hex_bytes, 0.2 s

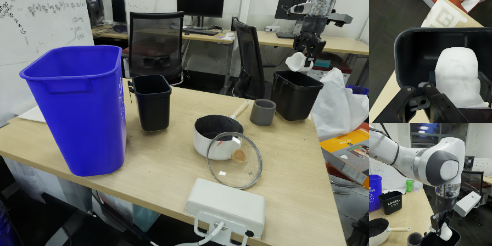R 469 237 847, 0 100 -1, 21 -1 -98, 56. Camera 465, 1 53 85, 100 -2 0

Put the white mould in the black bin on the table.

80A7F98F2800800800D15
